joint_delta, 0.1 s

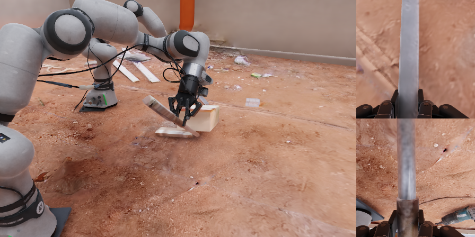R joints 63 38 -32 -79 -1 79 -36, 475 -183 245, -25 -55 -80, 92 -40 -2, 31. L joints 59 42 -48 -118 20 151 77, 614 536 64, 17 -32 -93, -96 -28 -7, 28. Camera 448 -923 676, 2 87 -49, 100 -3 0

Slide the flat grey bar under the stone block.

R500502501506501501501470 L508494491498493496504472
